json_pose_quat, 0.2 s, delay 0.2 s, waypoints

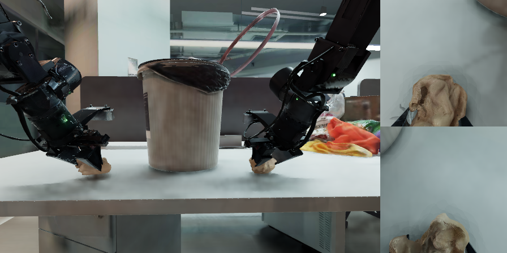R 450 -168 20, 60 26 -75, 39 -92 0, 45. L 398 215 27, 61 -23 -76, -35 -94 0, 37. Camera -33 -7 122, 100 2 -2, 2 -100 0
{"right": {"position": [0.450, -0.168, 0.020], "rotation": [0.072, -0.918, -0.188, -0.343], "gripper": 0.045}, "left": {"position": [0.398, 0.215, 0.027], "rotation": [0.061, 0.923, -0.168, 0.340], "gripper": 0.037}}

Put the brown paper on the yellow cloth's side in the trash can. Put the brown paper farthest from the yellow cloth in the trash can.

{"right": {"position": [0.445, -0.165, 0.013], "rotation": [0.083, -0.919, -0.194, -0.332], "gripper": 0.000}, "left": {"position": [0.398, 0.215, 0.077], "rotation": [0.062, 0.924, -0.162, 0.342], "gripper": 0.000}}
